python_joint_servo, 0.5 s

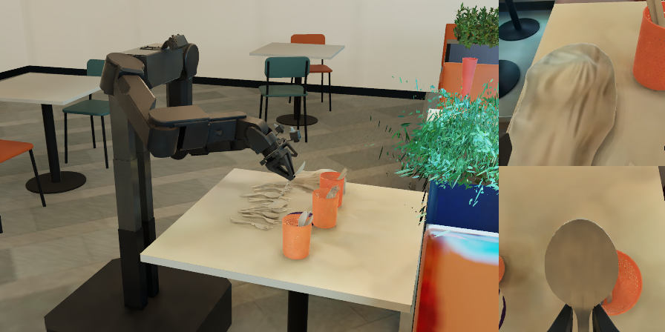R joints -69 40 82 -96 -79 -57 43, 574 -221 234, 65 -2 -76, -1 -100 1, 13. L joints -4 -6 2 104 4 1 -32, 440 251 117, 92 5 -38, 4 -100 -2, 99. Camera 1003 -1722 833, -33 88 -34, 94 35 0
right.servo_j([-1.206, 0.706, 1.436, -1.684, -1.375, -0.990, 0.744])
right.gripper.move(0.013)
left.servo_j([-0.077, -0.097, 0.039, 1.822, 0.074, 0.017, -0.564])
left.gripper.move(0.099)

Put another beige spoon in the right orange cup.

right.servo_j([-1.072, 0.699, 1.358, -1.519, -1.353, -0.855, 0.497])
right.gripper.move(0.008)
